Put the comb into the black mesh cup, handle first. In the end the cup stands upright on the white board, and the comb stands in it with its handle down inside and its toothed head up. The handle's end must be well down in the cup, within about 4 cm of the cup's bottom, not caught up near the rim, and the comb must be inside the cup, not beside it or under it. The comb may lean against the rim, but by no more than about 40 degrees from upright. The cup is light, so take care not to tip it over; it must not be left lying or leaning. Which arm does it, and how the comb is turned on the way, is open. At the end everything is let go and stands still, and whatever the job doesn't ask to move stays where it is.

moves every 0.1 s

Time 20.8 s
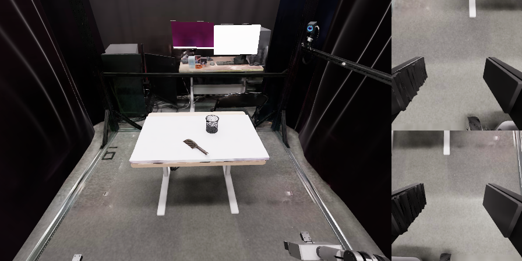C535 R603709342498586550600502501072e609633233 L394717325501587550600498502072e390631219 E500533

L496491500500507499500 B500500502
L493483501501514499500
L485474501502520500500
L483469500502525499500
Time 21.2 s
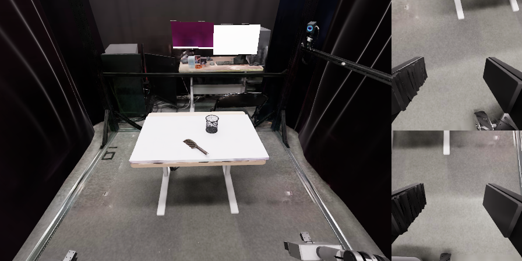C535 R603709342498586550600502501072e609633233 L391708326515585550598496479072e373624220 E500533

L480467499502527499500e416457514
L479466499502527499500e419448522
L479466499502527499500
L478466500502527499500
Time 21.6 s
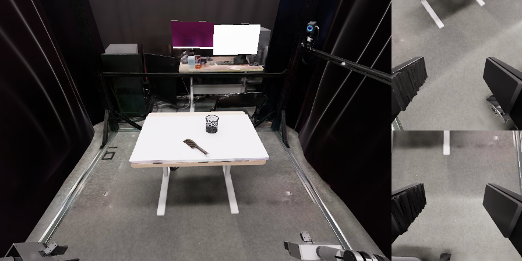C535 R603709342498586551600502501072e609633233 L384693326537582543580494441072e343604228 E500533

L478466500502527499500
L478465501502526499500
L479465503502525499500
L480464504503525498500
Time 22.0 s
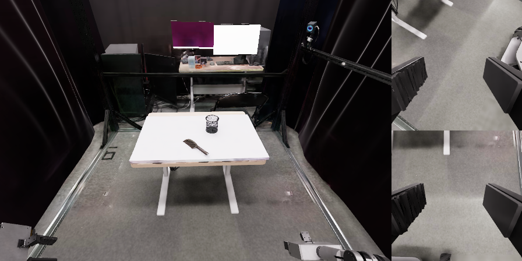C535 R603709342498586551600502501072e609633233 L376679324553581525549495413072e331589240 E500533

L481464505503525498500
L481464506503525498500
L480464506503525498500
L480464505503525498500
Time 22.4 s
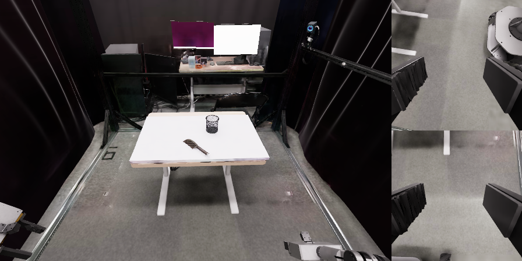C535 R603709342498586551600502501072e609633233 L368663324562578505511497401072e330586253 E500533

L483467505503523498500
L485471506503520498500
L489479505502515499500
L492484505502511499500
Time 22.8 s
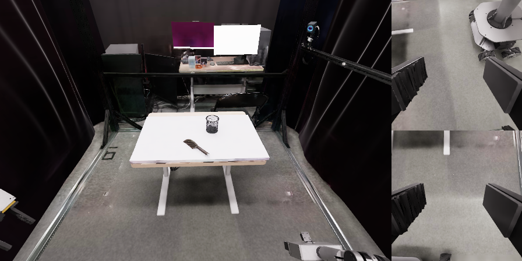C535 R603709342498586551600502501072e609633233 L362652325564576489484500401072e332583265 E500533

L496492503501506500500
L499498503
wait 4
B505501495
B510502490
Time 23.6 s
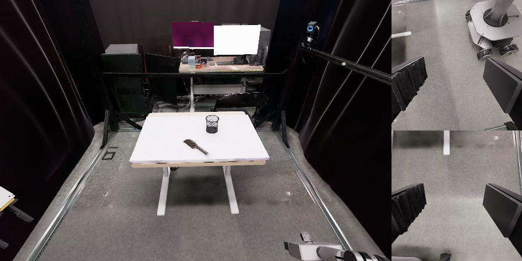C535 R603709342498586551600502501072e609633233 L362651325563576487480500402072e333583269 E500533

B515503485
B518503485
B519504482
B518504482
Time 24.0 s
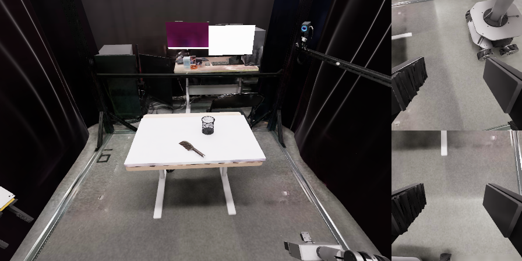C535 R603709342498586551600502501072e609633233 L362651325563576487480500402072e333583268 E500533

B518504482
B518504482
B518504482
B518504481
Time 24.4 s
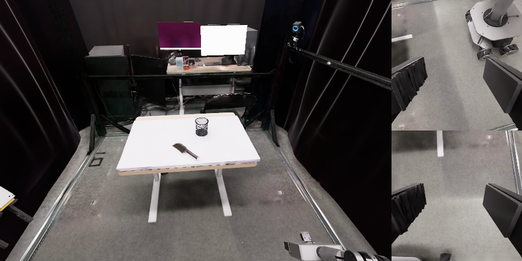C535 R603709342498586551600502501072e609633233 L362651325563576487480500402072e333583268 E500533

B518504481
B518504482
B519504482
B519504482
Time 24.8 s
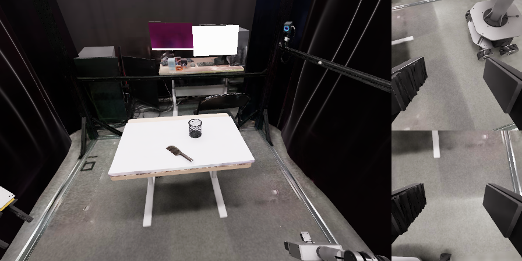C535 R603709342498586551600502501072e609633233 L362651325563576487480500402072e333583268 E500533

B519504482
B518504482
B518504481
B518504481
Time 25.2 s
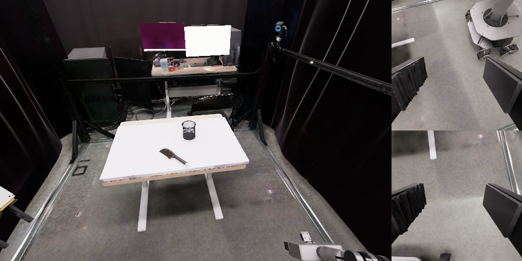C535 R603709342498586551600502501072e609633233 L362651325563576487480500402072e333583268 E500533

B518504482
B518504482
B518504482
B518504482
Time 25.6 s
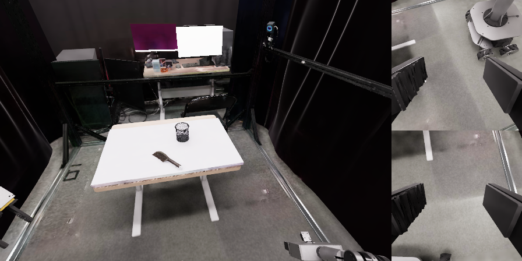C535 R603709342498586551600502501072e609633233 L362651325563576487480500402072e333583268 E500533

B518504482
B518504481
B518504481
B518504481
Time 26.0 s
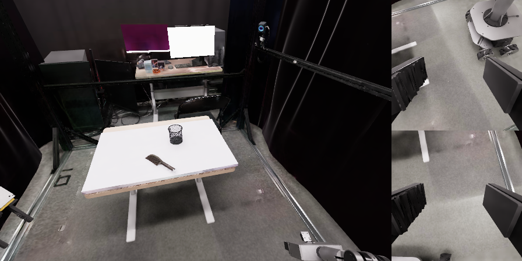C535 R603709342498586551600502501072e609633233 L362651325563576487480500402072e333583268 E500533

B519504482
B519504482
B519504482
B518504482
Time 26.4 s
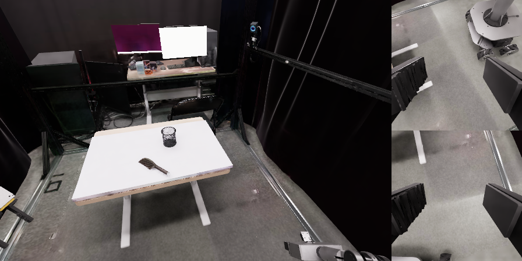C535 R603709342498586551600502501072e609633233 L362651325563576487480500402072e333583268 E500533

B518504482
B518503481
B518503482
B518503482
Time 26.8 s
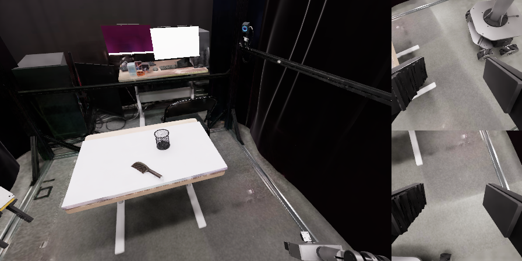C535 R603709342498586551600502501072e609633233 L362651325563576487480500402072e333583268 E500533

B519503482
B519503482
B519502481
B519502481
